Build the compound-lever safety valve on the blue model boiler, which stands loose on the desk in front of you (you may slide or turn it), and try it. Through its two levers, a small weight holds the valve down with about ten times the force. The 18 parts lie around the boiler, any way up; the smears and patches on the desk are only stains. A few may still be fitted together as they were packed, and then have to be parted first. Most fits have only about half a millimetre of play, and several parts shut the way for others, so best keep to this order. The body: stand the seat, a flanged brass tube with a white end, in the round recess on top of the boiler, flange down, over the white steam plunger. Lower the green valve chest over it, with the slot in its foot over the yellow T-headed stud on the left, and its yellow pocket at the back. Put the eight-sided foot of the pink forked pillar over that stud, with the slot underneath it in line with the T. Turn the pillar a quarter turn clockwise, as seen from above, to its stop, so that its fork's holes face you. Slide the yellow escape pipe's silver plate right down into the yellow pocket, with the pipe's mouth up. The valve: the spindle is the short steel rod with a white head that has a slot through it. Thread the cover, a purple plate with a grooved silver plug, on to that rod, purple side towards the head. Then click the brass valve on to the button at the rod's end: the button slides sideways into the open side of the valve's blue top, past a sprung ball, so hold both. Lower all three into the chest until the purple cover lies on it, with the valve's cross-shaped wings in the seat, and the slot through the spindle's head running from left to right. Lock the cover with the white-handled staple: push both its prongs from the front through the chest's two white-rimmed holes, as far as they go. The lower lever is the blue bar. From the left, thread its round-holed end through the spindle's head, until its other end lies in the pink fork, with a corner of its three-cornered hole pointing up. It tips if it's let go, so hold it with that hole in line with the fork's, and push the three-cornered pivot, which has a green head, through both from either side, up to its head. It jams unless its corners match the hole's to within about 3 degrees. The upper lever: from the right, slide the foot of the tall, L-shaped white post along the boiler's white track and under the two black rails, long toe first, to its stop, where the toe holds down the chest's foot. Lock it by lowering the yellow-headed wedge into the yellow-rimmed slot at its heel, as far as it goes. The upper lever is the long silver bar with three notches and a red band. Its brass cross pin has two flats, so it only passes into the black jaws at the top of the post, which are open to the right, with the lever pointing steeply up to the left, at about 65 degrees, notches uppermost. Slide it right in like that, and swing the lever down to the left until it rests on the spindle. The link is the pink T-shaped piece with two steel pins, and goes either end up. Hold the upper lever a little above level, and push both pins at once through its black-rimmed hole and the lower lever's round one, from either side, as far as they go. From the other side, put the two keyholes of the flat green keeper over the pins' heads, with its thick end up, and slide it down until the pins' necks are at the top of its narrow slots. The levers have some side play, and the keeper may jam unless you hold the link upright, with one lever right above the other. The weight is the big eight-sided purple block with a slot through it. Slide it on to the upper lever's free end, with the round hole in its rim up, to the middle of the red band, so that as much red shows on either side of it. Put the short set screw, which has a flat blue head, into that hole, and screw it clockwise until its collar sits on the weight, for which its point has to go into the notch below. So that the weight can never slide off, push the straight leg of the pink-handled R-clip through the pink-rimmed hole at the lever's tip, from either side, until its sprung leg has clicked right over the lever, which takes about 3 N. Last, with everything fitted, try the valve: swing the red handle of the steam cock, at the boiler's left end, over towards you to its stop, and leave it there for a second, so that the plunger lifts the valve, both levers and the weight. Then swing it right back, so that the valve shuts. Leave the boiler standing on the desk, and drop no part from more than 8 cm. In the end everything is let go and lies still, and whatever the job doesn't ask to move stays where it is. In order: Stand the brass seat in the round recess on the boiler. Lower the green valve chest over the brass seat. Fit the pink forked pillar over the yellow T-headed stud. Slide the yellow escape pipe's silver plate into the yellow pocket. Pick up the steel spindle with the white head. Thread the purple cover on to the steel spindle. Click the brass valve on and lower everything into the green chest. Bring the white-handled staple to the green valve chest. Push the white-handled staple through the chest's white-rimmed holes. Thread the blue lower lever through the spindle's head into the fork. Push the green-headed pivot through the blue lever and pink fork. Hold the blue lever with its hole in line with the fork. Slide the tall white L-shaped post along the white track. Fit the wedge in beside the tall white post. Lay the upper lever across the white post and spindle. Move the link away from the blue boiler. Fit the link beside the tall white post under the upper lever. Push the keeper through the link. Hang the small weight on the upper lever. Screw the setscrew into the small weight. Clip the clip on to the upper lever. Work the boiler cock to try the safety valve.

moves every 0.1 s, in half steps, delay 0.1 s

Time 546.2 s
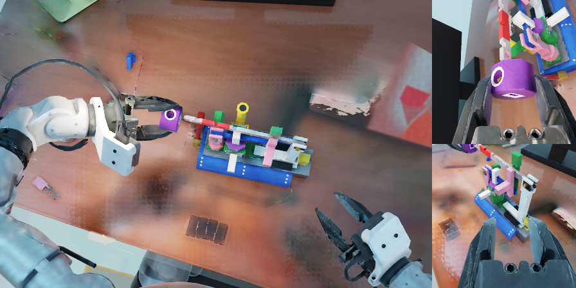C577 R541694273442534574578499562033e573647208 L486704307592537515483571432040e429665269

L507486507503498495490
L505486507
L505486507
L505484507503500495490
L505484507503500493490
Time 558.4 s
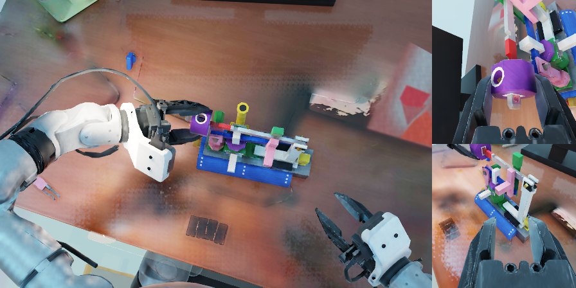C577 R541694273442534574578499562033e573647208 L498703305591537517484571432040e431663271

L500488498
L504488499
L505490503
L505490503
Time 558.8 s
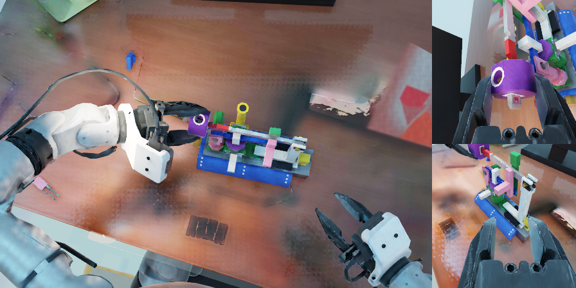C577 R541694273442534574578499562033e573647208 L497703304591538517483571432040e430662270

L505490503
L505490503
L505490503
L505490503
L507490503
L505490503
L505490503
L505490503
L505490503
L505490503
L505490503
L505490503
L505490503
L505492503
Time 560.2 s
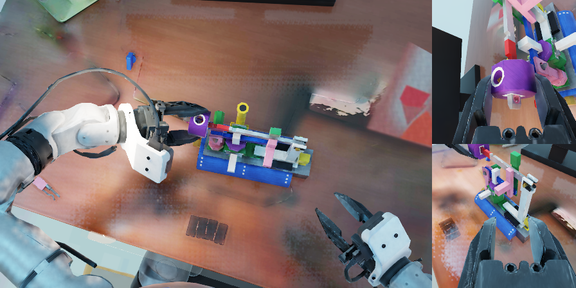C577 R541694273442534574578499562033e573647208 L497703304591538517483571432040e430662270

L504494501
L504494501
L502494502
L502494502
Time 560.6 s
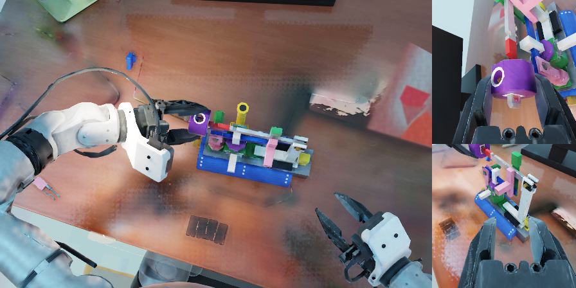C577 R541694273442534574578499562033e573647208 L497702305591538517484571432040e431662270

L502494500
L504494499
L504494499
L504494501
L506494501
L508492498
L507490497501500496490
L507494497
L504496499
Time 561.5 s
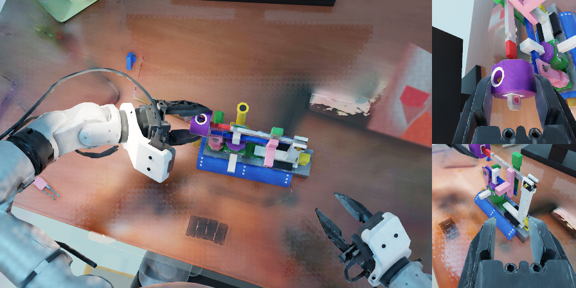C577 R541694273442534574578499562033e573647208 L498702305591537517484571432040e431662270

L504500499
L504500501
L504498501
L505496503
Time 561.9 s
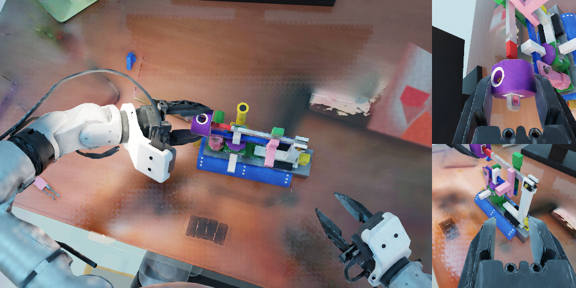C577 R541694273442534574578499562033e573647208 L498702305592536517485571432040e431662270

L504494501
L504494499
L503494495
L501494496
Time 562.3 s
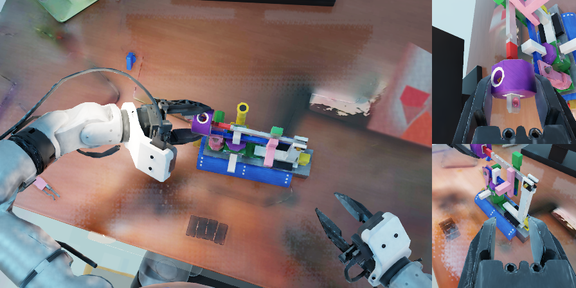C577 R541694273442534574578499562033e573647208 L498702305591537517484571432040e431662271

L504496497
L504498499
L504500501
L505500503
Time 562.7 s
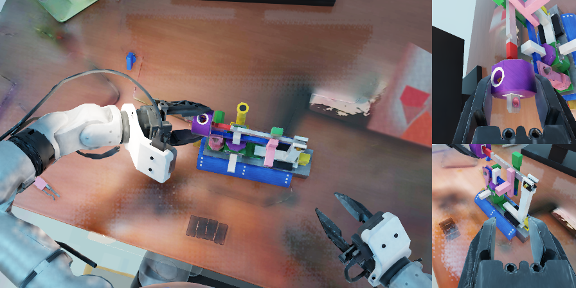C577 R541694273442534574578499562033e573647208 L498702304591536518485571431040e431662270

L505498503
L502494502
L504494499
L504494497
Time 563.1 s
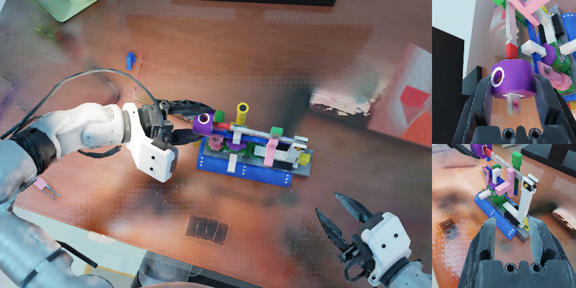C577 R541694273442534574578499562033e573647208 L499702305591536517485571432040e431662271

L506494499
L511494496
L510494498
L512494498
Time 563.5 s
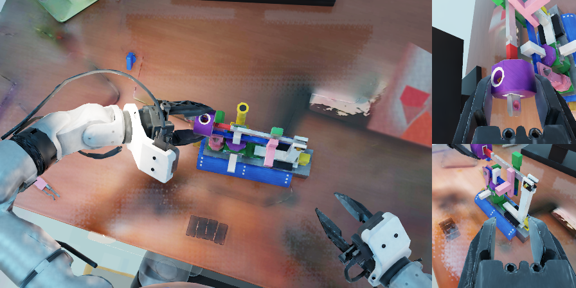C577 R541694273442534574578499562033e573647208 L499702304591537518484571431040e431662271

L514496497
L516494497
L516494497
L512494498
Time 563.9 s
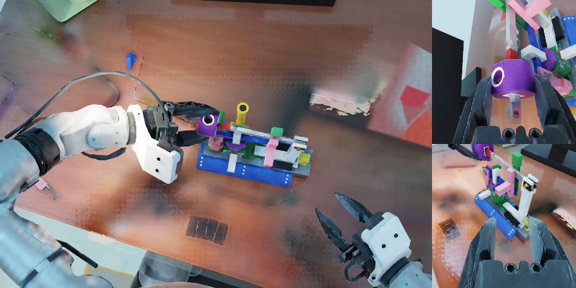C577 R541694273442534574578499562033e573647208 L501702304591537518485571431040e431662271

L512494498
L514494497
L516494497
L516494497
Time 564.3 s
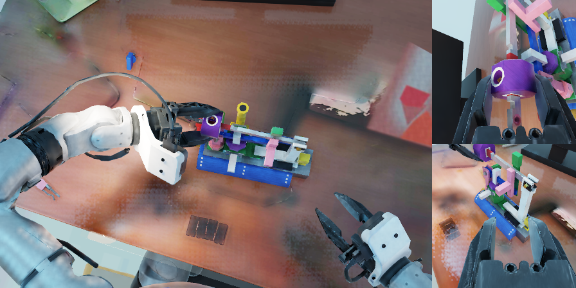C577 R541694273442534574578499562033e573647208 L502702304591537518485571431040e432662271

L512494498
L507494497
L506494499
L506494499
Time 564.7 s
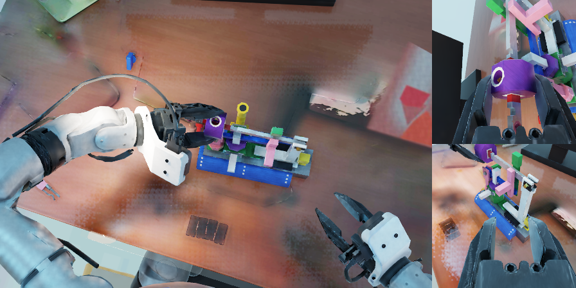C577 R541694273442534574578499562033e573647208 L503702304591537518485571431040e432662272

L504494499
L504494499
L504494499
L504494499
L504494499
L504494499
L504494499
L504494499
L504496499
hold
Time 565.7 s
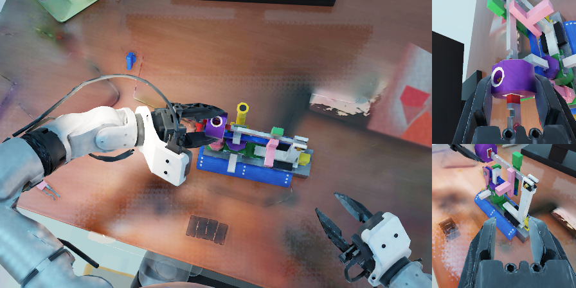C577 R541694273442534574578499562033e573647208 L504702304591536518485571432040e432662272

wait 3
L504496499
L506496501
L506496501
L504496499
hold
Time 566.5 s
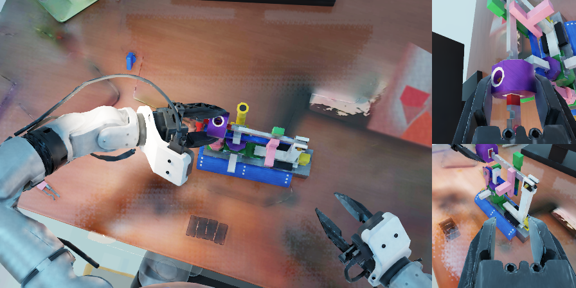C577 R541694273442534574578499562033e573647208 L504702304591537518485572432040e433662272

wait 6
L502498500
L504496501
L504496501500500500521
L504496499500500500521
L504498499500502500518
L496512501
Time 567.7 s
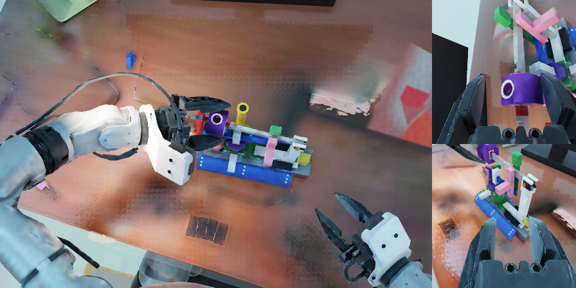C577 R541694273442534574578499562033e573647208 L506699303592534517486572432058e433662272

L493514503
L491514504
L492514502
L492514502
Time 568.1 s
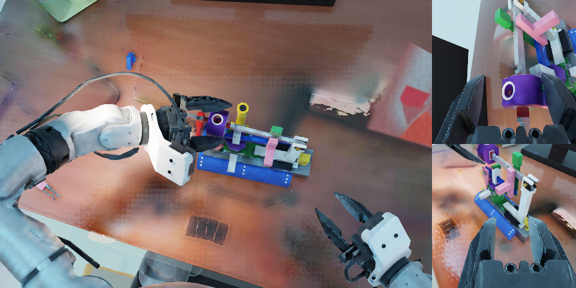C577 R541694273442534574578499562033e573647208 L506699303593534516486572433060e433662272

L492514502
L491514504
L491514504499496504500
L491514504
L493514503
L493516503499498506500
L490516502499498506500
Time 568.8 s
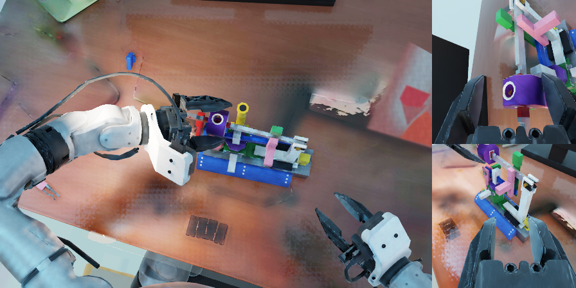C577 R541694273442534574578499562033e573647208 L506699303593533517486573433060e433662272

L490516502499498506500
L492516502499498506500
L492516502499498506500
L491516504499498506500
L491516504499498506500
L491516504499498506500
L492516502499498506500
L492516502499498506500
L492516502499498506500
L490516502
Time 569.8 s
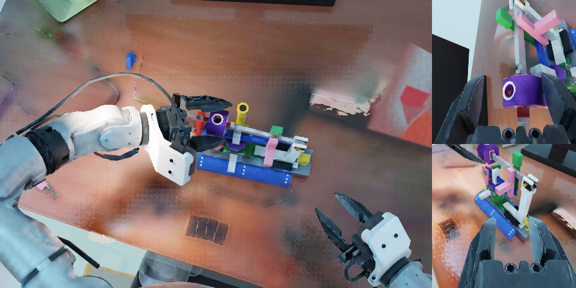C577 R541694273442534574578499562033e573647208 L506699303593533517486573433060e433662272

L490516502
L490516502
L490516502
L490516502
L490516502
L490516502
L492514502
L494512501
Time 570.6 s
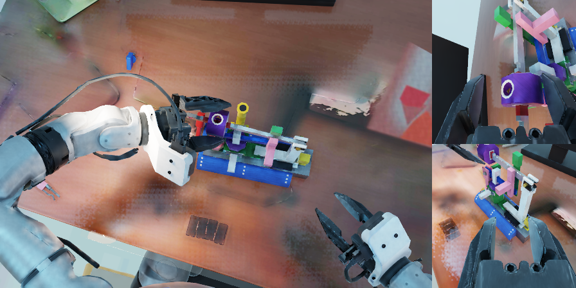C577 R541694273442534574578499562033e573647208 L506700303592534518486573433060e433662272

L496508501
L498506500
L498506500
L477498496
L456488492
L443496501489486498470
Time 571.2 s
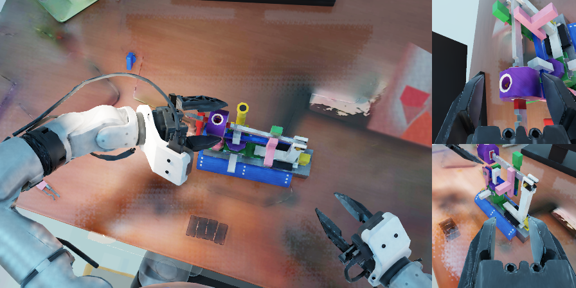C577 R541694273442534574578499562033e573647208 L503700304592535519486572432060e432661271

L443508511480472494470
L448524528469454490482
L451536540464444491500
L452544546460438492500
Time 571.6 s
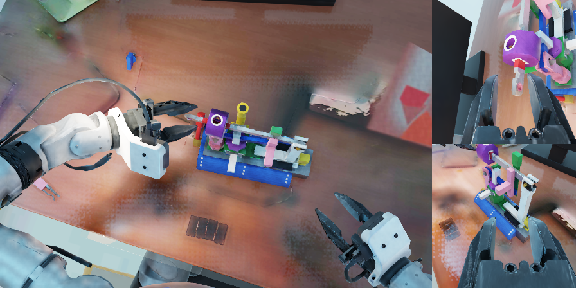C577 R541694273442534574578499562033e573647208 L493701307588535532502565424031e427661266

L450546548460436492500
L448548547460436492500
L446550547460436492500
L446550547460434492500
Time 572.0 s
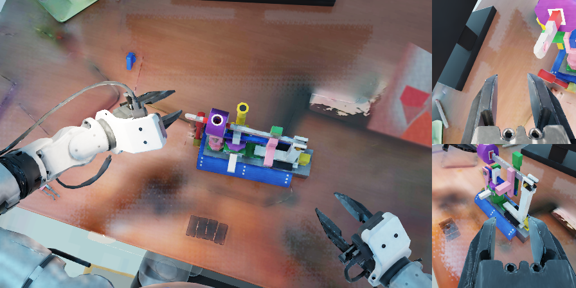C577 R541694273442534574578499562033e573647208 L484708316573540555536546418031e426661265

L446552545460434492500
L447550543460436492500
L446550545459436490500
L444546548462434491500
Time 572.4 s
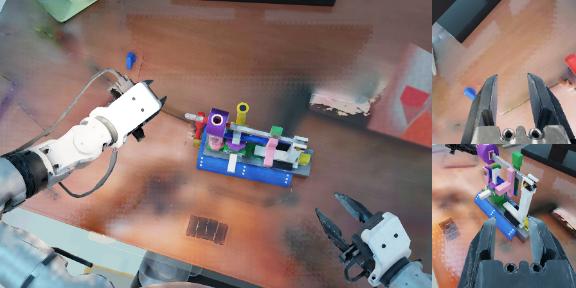C577 R541694273442534574578499562033e573647208 L477715323555550567564527428031e427663267

L442546548462434491500
L444544546462434491500
L442540548464434491500
L445536543468440492500
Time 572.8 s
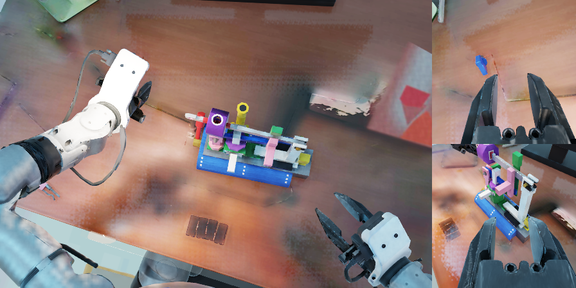C577 R541694273442534574578499562033e573647208 L467724331527566570590507458031e431665271

L452528538472448493500
L468514523483468495500
L488490521497486496500
L496488511
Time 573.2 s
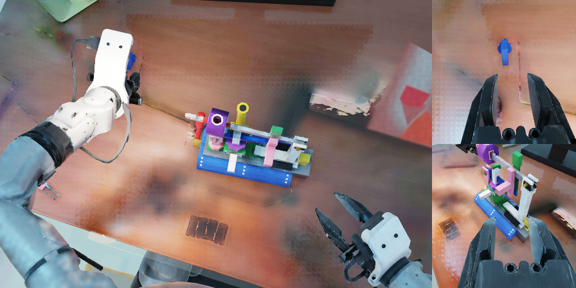C577 R541694273442534574578499562033e573647208 L461730336512576564598499482031e434671273

L497496505
L496498503
hold
hold
L496498503
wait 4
L499506506
L500510512
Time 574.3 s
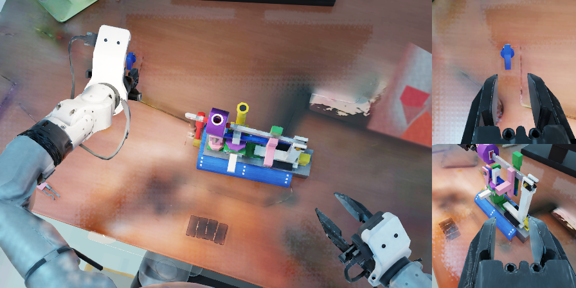C577 R541694273442534574578499562033e573647208 L460729337511575565599499484031e434671273

L501514514
L496516513
L496516511
L500516508e508528500
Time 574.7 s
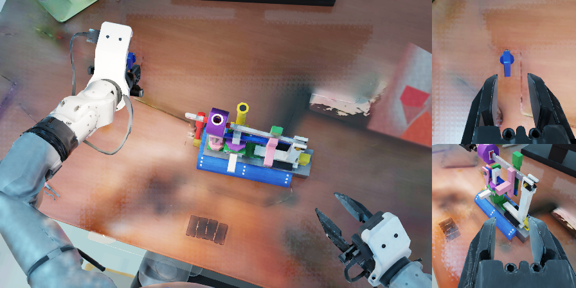C577 R541694273442534574578499562033e573647208 L461731339512575565599499484031e437673275

L498514509e508528498
L498508511
L501496516
L500504510
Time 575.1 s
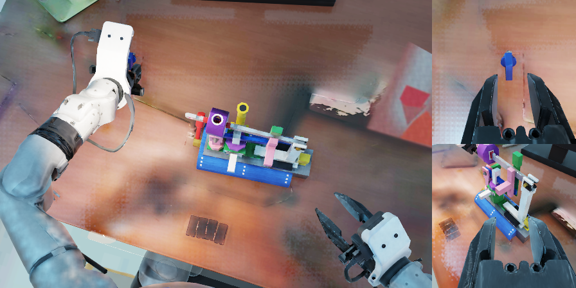C577 R541694273442534574578499562033e573647208 L461733341511575565599499484031e438676275

L502508508
L502508508e510520500
L499506506e508520498
L499506506
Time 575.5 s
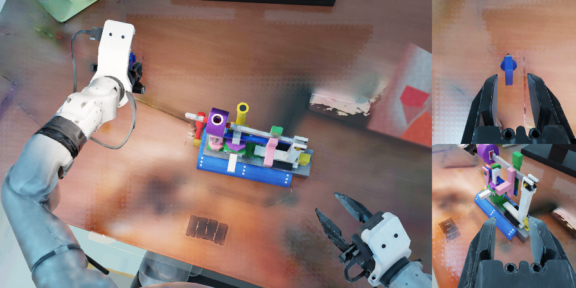C577 R541694273442534574578499562033e573647208 L461735342511576565599499484031e440678275

L502500512
L502508508
L503508507
L502504508
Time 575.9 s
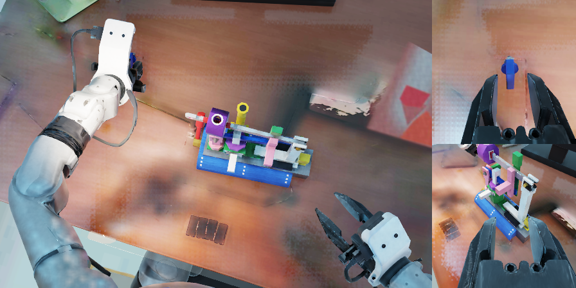C577 R541694273442534574578499562033e573647208 L461736343511576565599499484031e441680275

L501502506500500502470
L501500504500500502470
L503498504500502502484
L504498501500502502494
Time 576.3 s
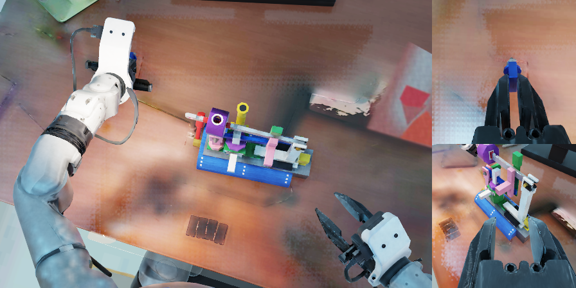C577 R541694273442534574578499562033e573647208 L461737344511576565599499485007e443681276

L504498499500502500494
L504498499500502500494
L504498499
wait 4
L504464497504506501494
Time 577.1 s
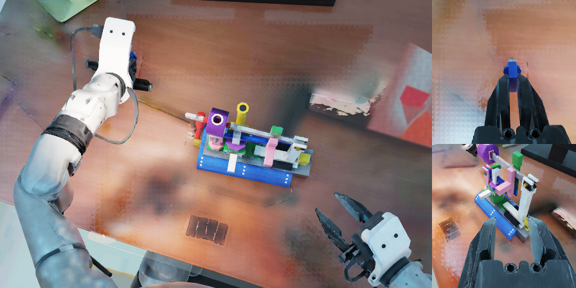C577 R541694273442534574578499562033e573647208 L461737344511576565599499485007e443681276

L507428495509510502494
L525412483527528501494
L548414472540544498494
L559418470553556500494
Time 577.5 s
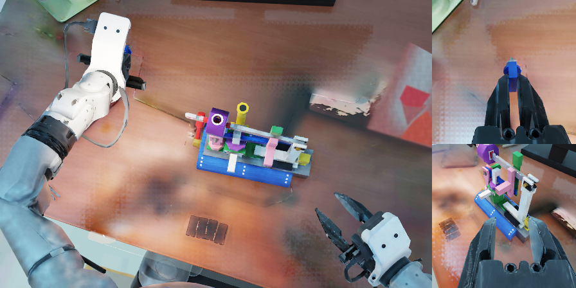C577 R541694273442534574578499562033e573647208 L460727343513572568598502480008e437676274

L563422469553560500494
L559428470553562502494
L553436467552562506494
L544442467551562508494
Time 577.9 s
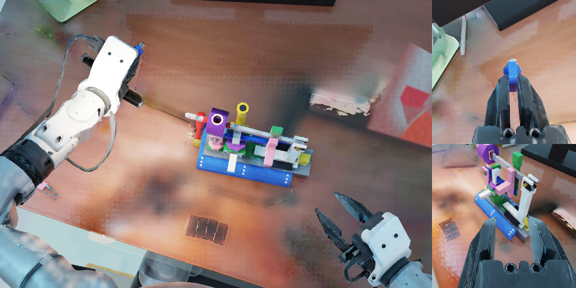C577 R541694273442534574578499562033e573647208 L468713338539547579584516448008e427672266

L544446465547564511494
L540450466545562514494
L532456467544560518494
L530462466543560522494
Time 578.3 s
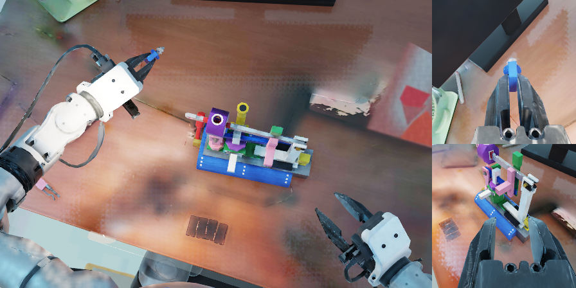C577 R541694273442534574578499562033e573647208 L475704333563530571562535430008e425672264

L528464468541560525494
L532462467541560525494
L529464470542560526494
L526468468539558531494
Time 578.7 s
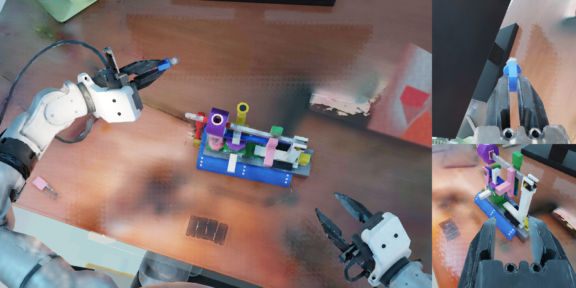C577 R541694273442534574578499562033e573647208 L482697326584525547523563425008e428672266

L525472471539556533494
L523476469537554535494
L521478471538552537494
L521482471536550540494
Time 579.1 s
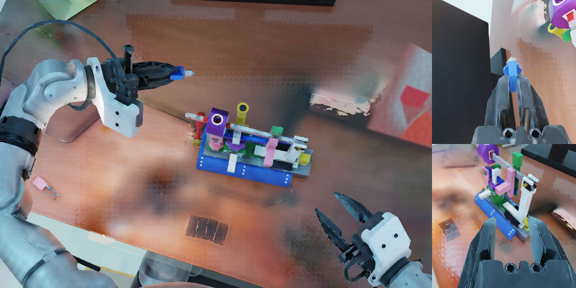C577 R541694273442534574578499562033e573647208 L487692321591535522484579441008e433671272

L521484471535548542494
L521488471535546546494
L521490471535544546494
L521496471534542550494
